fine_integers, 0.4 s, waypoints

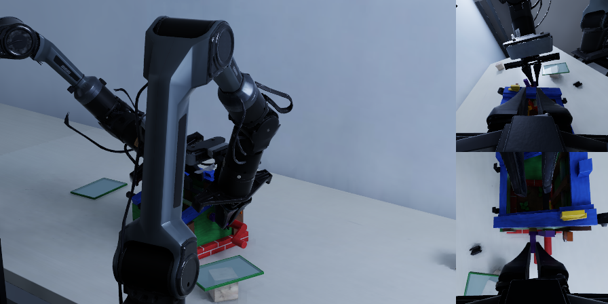R 320 -143 79, 12 39 -91, 99 -16 6, 10. L 329 -60 134, -5 -94 -33, -94 16 -30, 22. Camera -577 -894 577, 73 61 -31, 64 -77 0
31989,-14270,7928,-21777,-18815,-5158,1043,32901,-5954,13441,11866,-17458,11906,2173

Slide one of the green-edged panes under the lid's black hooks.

30750,-15653,10926,-22548,-18027,-4859,2151,32904,-5955,13440,11867,-17458,11907,2208
